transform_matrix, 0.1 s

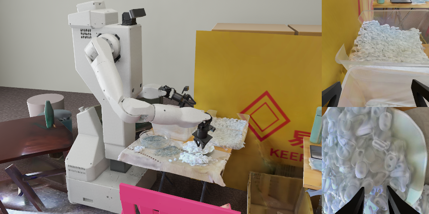R 575 -86 48, -11 30 -95, 89 -39 -23, 28. L 441 247 181, 93 1 -37, 0 -100 -1, 89. Camera 893 -1730 902, -31 89 -34, 94 33 0
right matrix: 0.436 0.893 -0.109 0.575 0.871 -0.388 0.301 -0.086 0.226 -0.226 -0.947 0.048; gripper: 0.028
left matrix: 0.368 0.001 0.930 0.441 -0.010 -1.000 0.005 0.247 0.930 -0.011 -0.368 0.181; gripper: 0.089

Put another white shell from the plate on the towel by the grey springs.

right matrix: 0.434 0.894 -0.113 0.575 0.873 -0.386 0.298 -0.086 0.223 -0.228 -0.948 0.042; gripper: 0.029
